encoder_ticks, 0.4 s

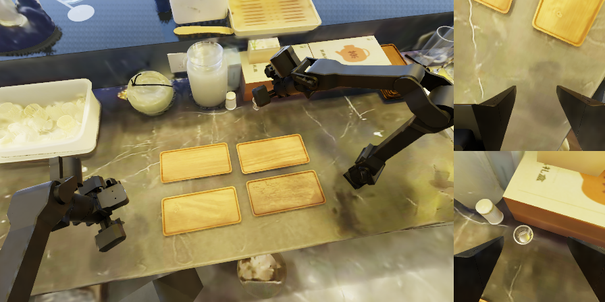R joints 20 93 63 -25 13 19, 398 -292 117, 60 -2 -80, -4 -100 -1, 86. L joints -12 90 68 -66 8 76, 263 320 106, 0 -14 -99, -100 -3 0, 56. Camera 23 105 732, 37 -21 -91, -51 -86 0
2280,3110,2763,1766,2193,2259,86,1909,3068,2817,1292,2136,2910,56

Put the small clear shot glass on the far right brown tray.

2331,3177,2742,1812,2227,2313,86,1909,3068,2817,1292,2136,2910,56
